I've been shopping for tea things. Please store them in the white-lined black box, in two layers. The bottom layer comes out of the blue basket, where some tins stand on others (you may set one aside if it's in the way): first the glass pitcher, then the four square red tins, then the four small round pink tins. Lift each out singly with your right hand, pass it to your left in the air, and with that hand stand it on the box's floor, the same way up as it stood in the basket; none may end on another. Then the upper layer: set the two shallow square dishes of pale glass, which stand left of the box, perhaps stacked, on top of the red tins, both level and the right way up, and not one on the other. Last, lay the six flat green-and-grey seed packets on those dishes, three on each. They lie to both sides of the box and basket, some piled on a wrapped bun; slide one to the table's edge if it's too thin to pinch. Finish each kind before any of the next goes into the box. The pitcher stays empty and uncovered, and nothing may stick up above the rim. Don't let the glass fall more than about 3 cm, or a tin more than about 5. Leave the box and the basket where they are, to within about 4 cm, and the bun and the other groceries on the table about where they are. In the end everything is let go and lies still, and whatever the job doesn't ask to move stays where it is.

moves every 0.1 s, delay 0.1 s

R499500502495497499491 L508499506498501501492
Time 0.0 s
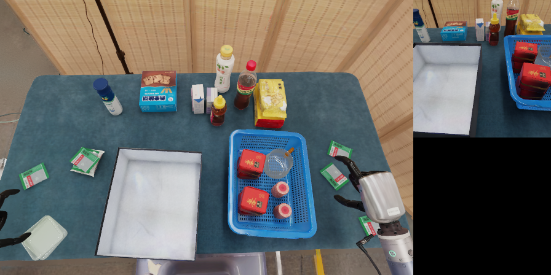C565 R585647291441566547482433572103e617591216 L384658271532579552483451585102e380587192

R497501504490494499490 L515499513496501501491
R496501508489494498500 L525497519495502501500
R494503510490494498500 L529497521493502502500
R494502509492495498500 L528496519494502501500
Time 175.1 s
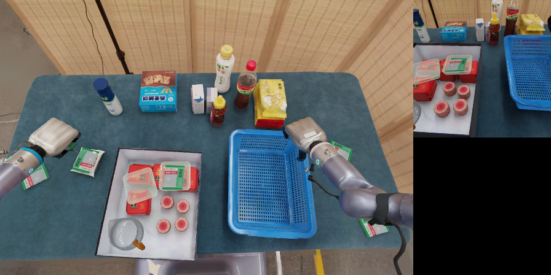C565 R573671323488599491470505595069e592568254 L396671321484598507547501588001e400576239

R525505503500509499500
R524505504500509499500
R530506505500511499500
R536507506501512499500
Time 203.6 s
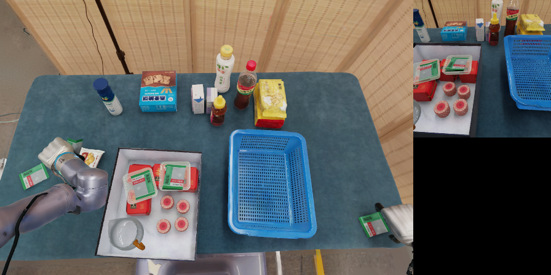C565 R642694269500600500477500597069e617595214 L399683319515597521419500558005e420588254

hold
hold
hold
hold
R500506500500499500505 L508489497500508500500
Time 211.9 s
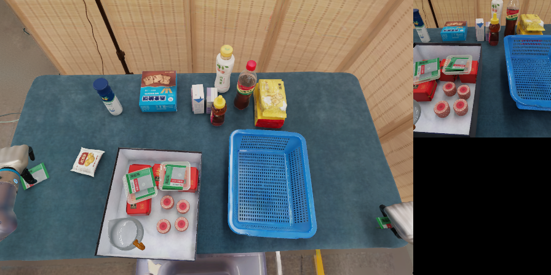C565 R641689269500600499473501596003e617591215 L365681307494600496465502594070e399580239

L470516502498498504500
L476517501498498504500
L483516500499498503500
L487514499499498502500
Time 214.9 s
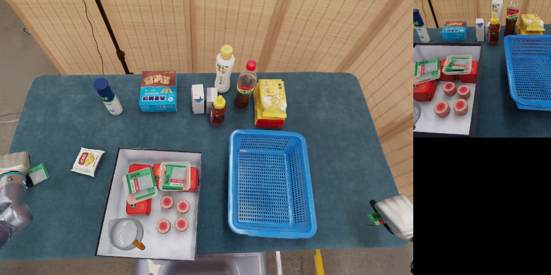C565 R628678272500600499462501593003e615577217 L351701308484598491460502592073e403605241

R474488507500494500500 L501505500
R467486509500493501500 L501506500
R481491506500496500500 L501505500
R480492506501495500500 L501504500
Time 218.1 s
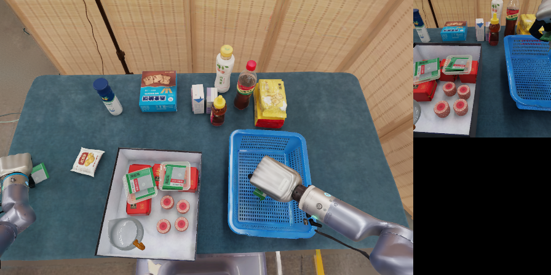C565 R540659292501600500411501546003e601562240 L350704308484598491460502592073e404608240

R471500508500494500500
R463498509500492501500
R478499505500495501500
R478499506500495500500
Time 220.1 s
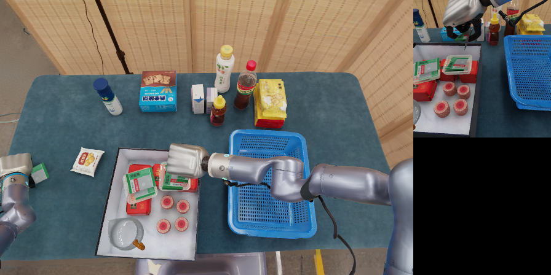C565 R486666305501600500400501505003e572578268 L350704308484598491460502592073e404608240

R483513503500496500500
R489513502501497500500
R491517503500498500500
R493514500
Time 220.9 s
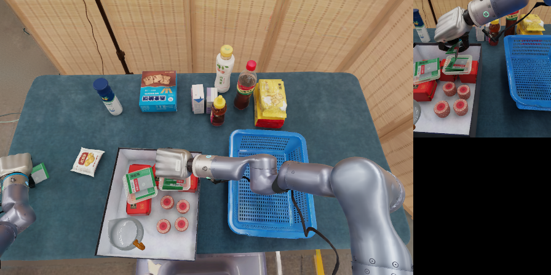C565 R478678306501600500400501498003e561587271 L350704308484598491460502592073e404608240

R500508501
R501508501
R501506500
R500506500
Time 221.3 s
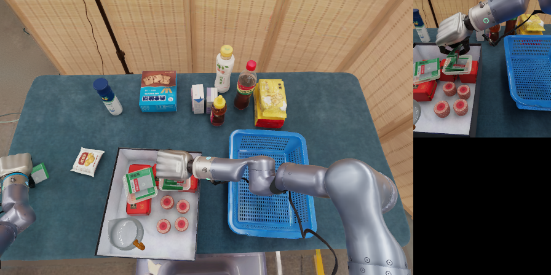C565 R478681306501600500400501498003e560590271 L350704308484598491460502592073e404608240

R500507501
R500505501
R501503500
hold
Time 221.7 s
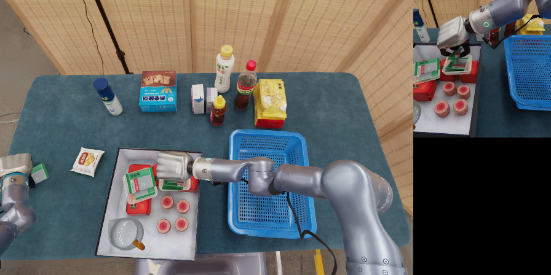C565 R478682306501600500400501498003e560591272 L350704308484598491460502592073e404608240

hold
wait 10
R500499500500499500540 L501502499500500499492
R500499500500499500540 L501502499500500499492
R500500500501500500540 L501502499500500500484
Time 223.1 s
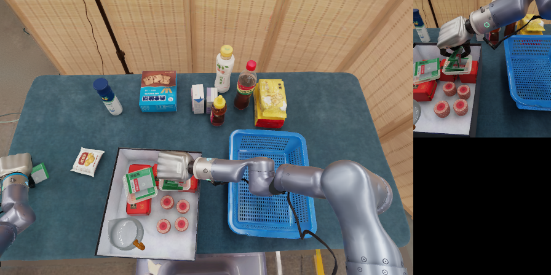C565 R478682306501600500400501498022e560592272 L351704308484598492460501592072e404608240

R500499500501500500540 L501503499500500500484
R500500499499500500530 L501503499500500500484
R500500500500500500514 L500502499499500500484
R500489501500502500506 L500501499499500500484
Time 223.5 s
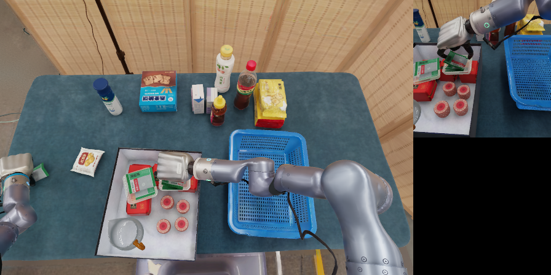C565 R478682307501600501400501498068e562591271 L351705308484598491460502592040e404609240

R501480499499506501500 L500500500500500500484
R507474501499512501500 L499500501501500500484
R510477500497514502500 L499499502501500500487
R511486497494513502500 L498498501500500501490
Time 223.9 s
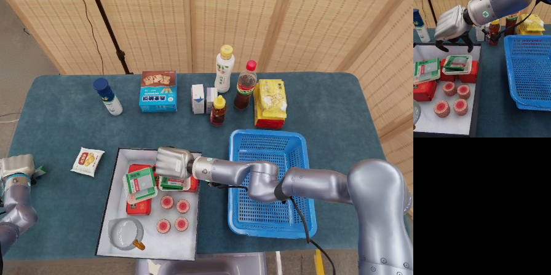C565 R480673307501600503400501509069e568587270 L351705308485598491460502592011e404609240

R517486496493516503500e492461500 L499498501500500500493
R525480499496518502500 L500498501
R518485503499512501500 L499499501
R519488502499511501500
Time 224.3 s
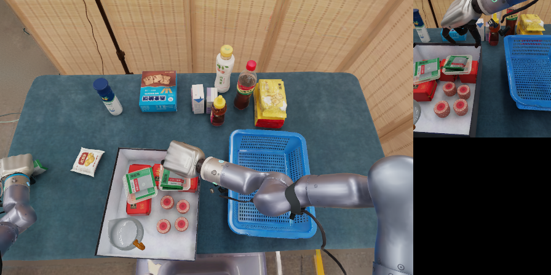C565 R486668306498600497404499527069e569578269 L351705308485598491460502592005e404609240

R527487499498513501500
R525487501499512501500
R526488501499511501500
R530488499499513501500
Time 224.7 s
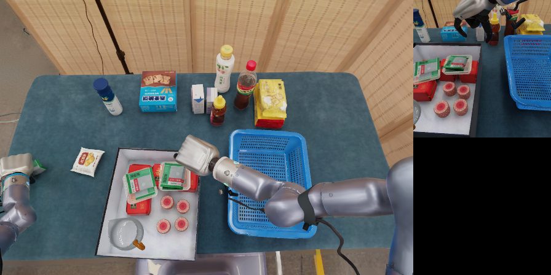C565 R496662306495600495410498544069e571570266 L351705308485598491460502592005e404609240

R529490501499512501500
R530491501498512501500 L500494500
R534490501499514501500 L500488500
R531491501499513501500 L498485502
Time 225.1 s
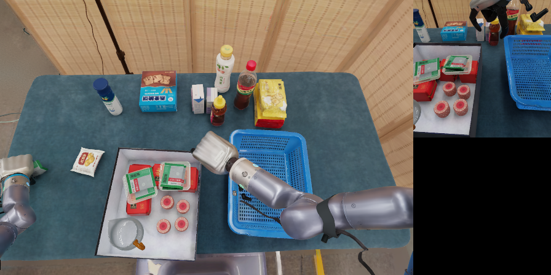C565 R507659306493600494418498558069e574565263 L351704308486598490460503592005e403608240

R531492500498513501500 L498481503
R534492500498514501500 L499479501
R529494500499512501500 L498480502
R525495500499512501500 L500478502
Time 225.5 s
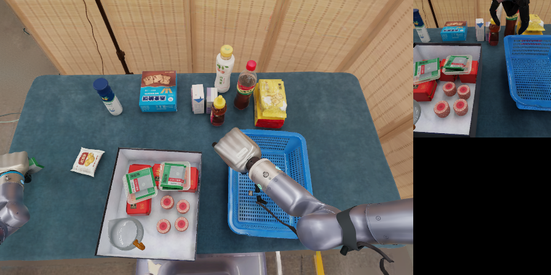C565 R521655307490599494432498573069e578560258 L351697308486599491460503592005e402599241

R523496499499512501500 L503478501501501501500
R522496500499511501500 L502478502501502501500
R513497500499506501500 L501486501
R512498500499507500500 L500493502
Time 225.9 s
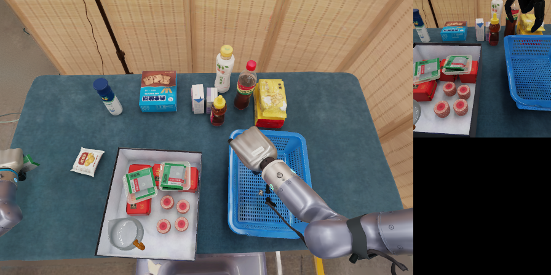C565 R528653307488599494442498581069e579558256 L352691308485598491462502592005e401593242

R511499499499508500500 L500497502
R510498499499507500500 L500498501
R509498499499506501500 L500498501
R508498500499506501500 L499498501
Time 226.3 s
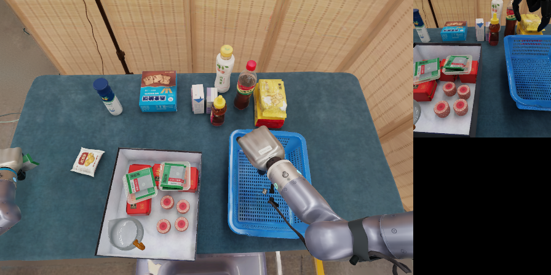C565 R533653306486599494451499587069e578556256 L353690308485598491462503592005e401592242

R505499500500504500500 L499497501
R504499500499507500500 L499498501
R505500499498512501500
R504499499499511501500
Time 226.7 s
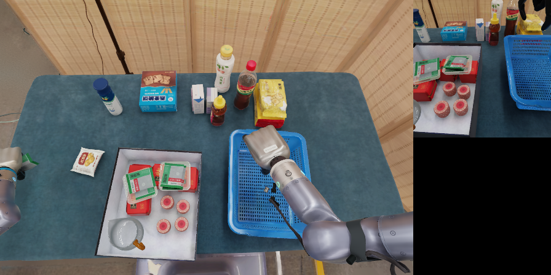C565 R536652307485599494463500593069e577556256 L352689308485598492462502592005e401591242

R501500498500505501500
R499500498
R499500498
R499500498
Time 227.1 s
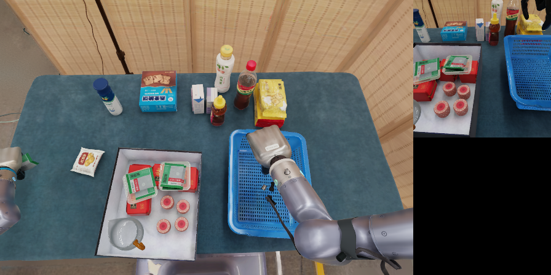C565 R536652307484598494467500594069e574555257 L352689308485598492462502592005e401591242

R499501498
R499500498
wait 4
R500500500 L512489498500502500500
L524478497500504500500
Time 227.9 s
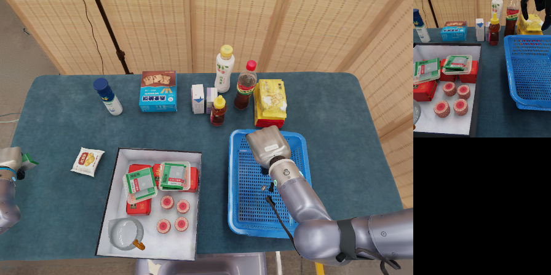C565 R536652307483598494467500594069e574555257 L353689308485598491462502593005e401590242

L529475498501503501500
L530479497501502501500
L533484496
L520489498
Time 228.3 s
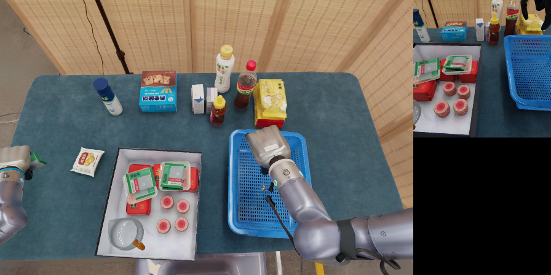C565 R536652307484598494467500594069e574555257 L367681306484598492466502594005e404579243

L521490498501502500500
L527488496
L534487496500502500500
L523490499
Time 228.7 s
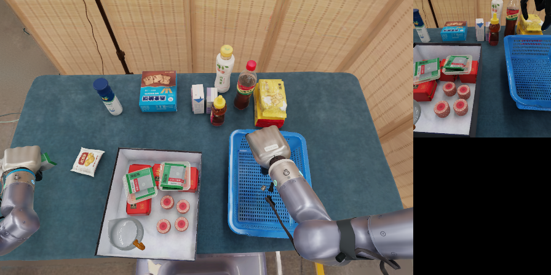C565 R536652307483598494467500594069e574555257 L376677304484598492468502595005e407574245

L523491498
L529490496501501500500
L536489496
L522492498
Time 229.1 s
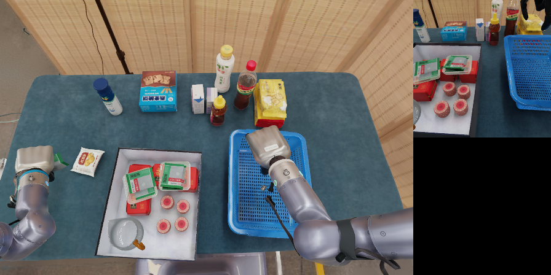C565 R536652307483598494467500594069e574555257 L389673303484598493470502595005e412570247

L523493498500501500500
L529492496500501500500
L538491496500503500500
L524494497
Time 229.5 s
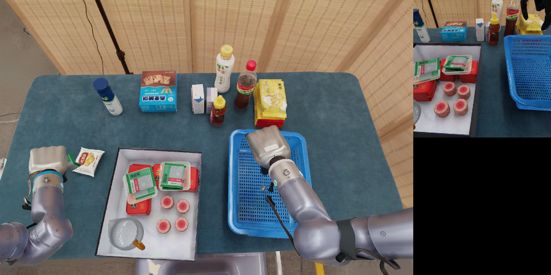C565 R536652307483598494467500594069e574556257 L400670301484598493471502596005e418567249

L524496497
L529495495
L539495495500502499500
L525496497
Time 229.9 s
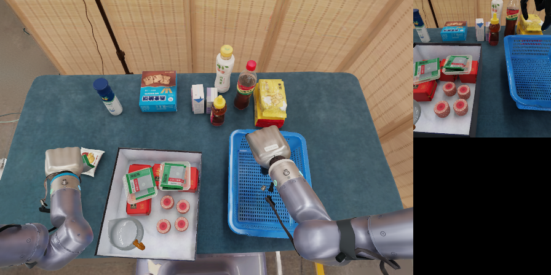C565 R536652307483598494467500594069e574556257 L410669300484598493472502596005e423566251

L524497497501502500500
L529497495
L538498495500503500500
L524498497
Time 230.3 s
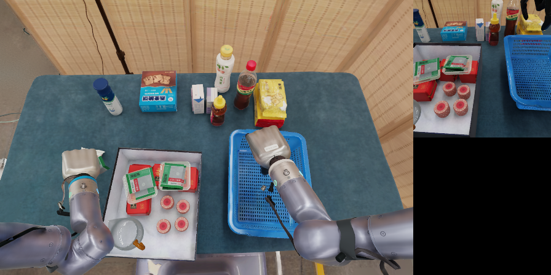C565 R536652307483598494467500594069e574556257 L423668298484598494474502597005e432567253

L524500496
L530502494500501501500
L538503495
L535506496500503500500
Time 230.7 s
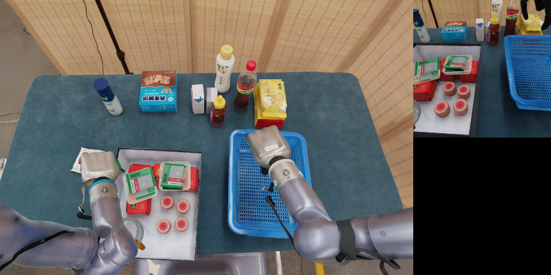C565 R536652307483598494467500594069e574556257 L433668297483598494476502597005e439568255

L533510496500503500500e520516505
L521508497
L515511497500501500500
L512514498501502500500
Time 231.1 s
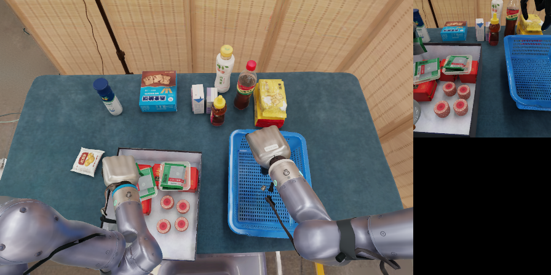C565 R536652307483598494467500594069e574556257 L444672295483598494479502598005e446573257

L511512497
L504510499
L502511501
L501511500
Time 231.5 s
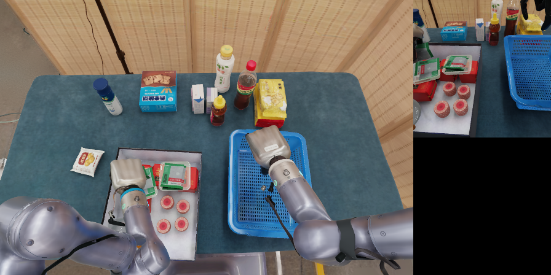C565 R536652307483598494467500594069e574556257 L447676295484599495481502598005e449578257

L499509500
L499508500
L499508500
L499505500
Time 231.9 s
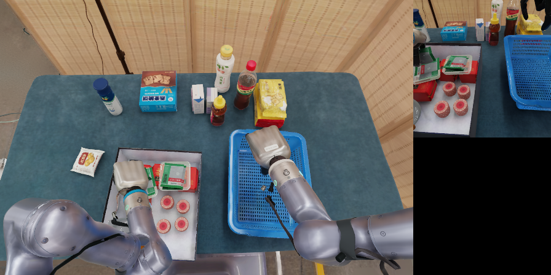C565 R536652307483598494467500594070e574556257 L448680295484599495481502598005e450582258

L499505500
L499507500
L499506499
L499503499
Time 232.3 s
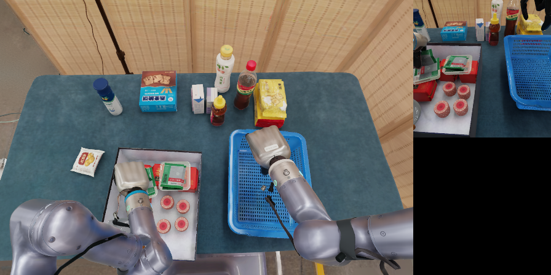C565 R536652307483598494467500594070e574556257 L448683295483598495481502598005e451584258

hold
hold
hold
L500500501500501500540
L500500501500501500540
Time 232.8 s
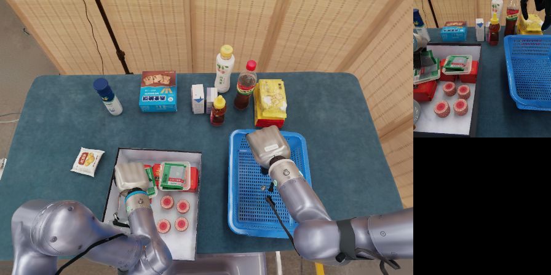C565 R536652307483598494467500594070e574556257 L447683295483598495481502598014e451585258

L500500500500500500540
L500500499500500500540
L500500500500500500530
L500500500500500500514
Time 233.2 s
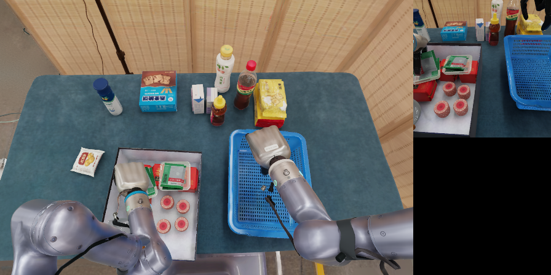C565 R536652307483598494467500594070e574556257 L447683295483598495481502598068e451585258

L500500500500500500505
hold
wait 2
L500489501
L499479501
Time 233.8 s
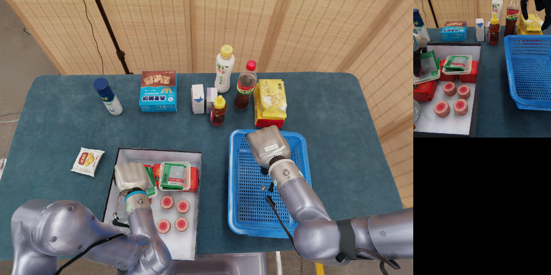C565 R536652307483598494467500594070e574556257 L447682295483598495481502598069e450583258

L489468505501501498500
L478463507501503496500
L463464506501503494500
L456469503501503492500
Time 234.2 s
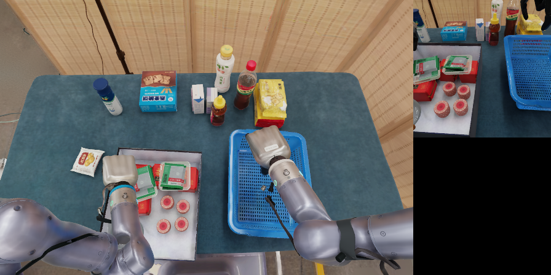C565 R536652307483598494467500594070e574556257 L440668297489599497486502599069e438570254

L457477498501503493500
L461482496501503494500
L466486495500503494500
L465487493500502494500
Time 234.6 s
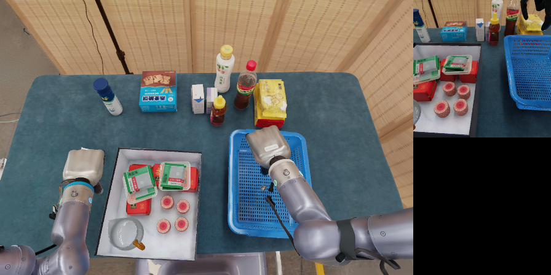C565 R536652307483598494467500594070e574556257 L425660296498600498491501600069e418558243

L465488490500502494500
L465490489500502494500
L466490486501503494500e468490456
L467491485501503495500
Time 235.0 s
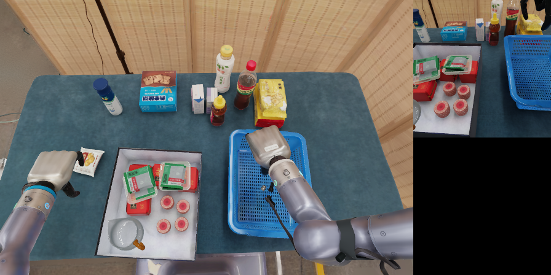C565 R536652307483598494467500594070e574556257 L413656292508600499496501600069e405552228

L473494487500501497500
L478496488500501498500
L484496489500502497500
L484497490
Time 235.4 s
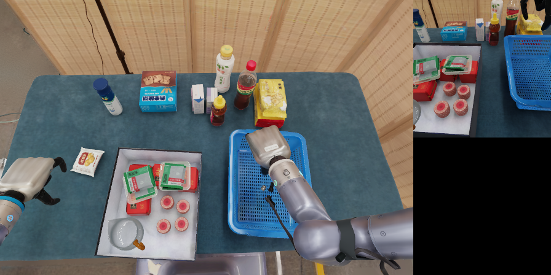C565 R536652307483598494467500594070e574556257 L405654288514599500499500600069e399550218

L488497492500501499500
L492498494
L492499494
L494499494500501499500
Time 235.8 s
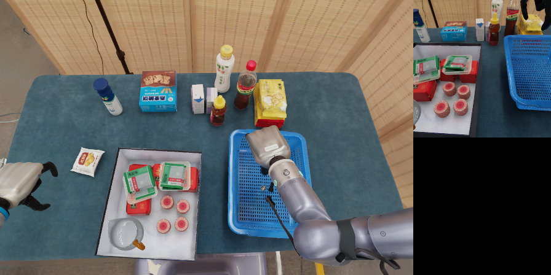C565 R536652307483598494467500594070e574556257 L401653284515599500500500600069e397549212

L495498494
L493498494
L495499496500500499500
L497499498
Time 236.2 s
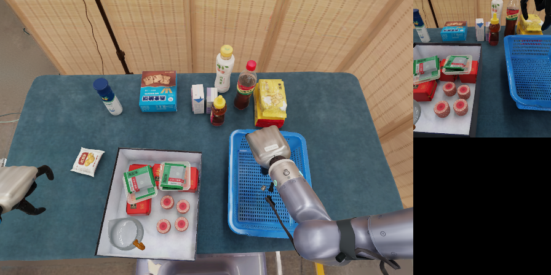C565 R536652307483598494467500594070e574556257 L400652282517599500501500600069e396549210

L498500499
hold
hold
hold
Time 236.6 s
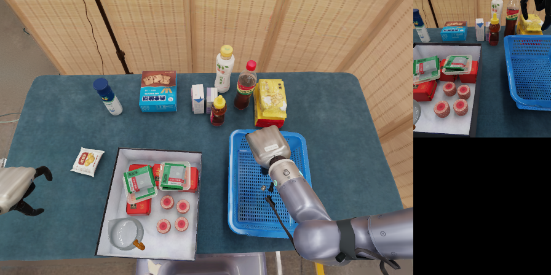C565 R536652307483598494467500594070e574556257 L399652282517598499501500600069e396549209

hold
hold
hold
hold
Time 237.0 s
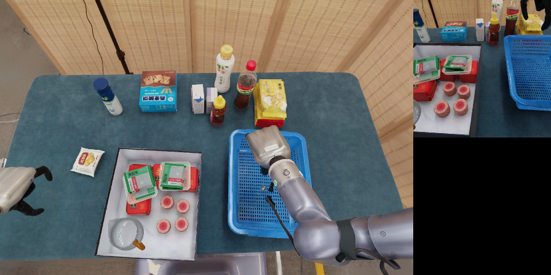C565 R536652307483598494467500594070e574556257 L399652282517598499501500600069e396549209

hold
hold
hold
hold
